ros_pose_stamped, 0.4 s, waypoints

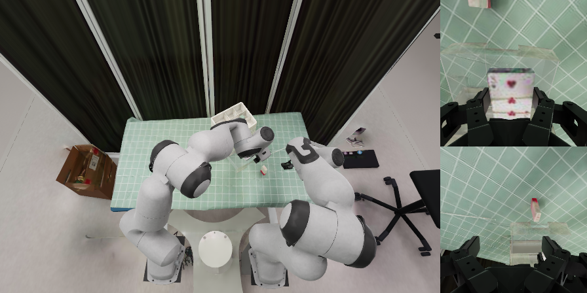R 413 -356 202, 40 29 -87, -58 81 0, 85. L 493 -145 125, 24 17 -95, -63 77 -2, 55. Camera -153 -15 1265, 51 1 -86, 3 -100 0
right_pose: {position: {x: 0.4127, y: -0.3556, z: 0.2023}, orientation: {x: -0.296, y: 0.921, z: 0.080, w: 0.242}}
right_gripper: {position: 0.0847}
left_pose: {position: {x: 0.4934, y: -0.1454, z: 0.1252}, orientation: {x: -0.335, y: 0.930, z: 0.041, w: 0.145}}
left_gripper: {position: 0.0546}

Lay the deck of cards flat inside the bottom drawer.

right_pose: {position: {x: 0.4127, y: -0.3554, z: 0.2024}, orientation: {x: -0.295, y: 0.921, z: 0.080, w: 0.243}}
right_gripper: {position: 0.0850}
left_pose: {position: {x: 0.5067, y: -0.1505, z: 0.1195}, orientation: {x: -0.311, y: 0.938, z: 0.048, w: 0.145}}
left_gripper: {position: 0.0147}
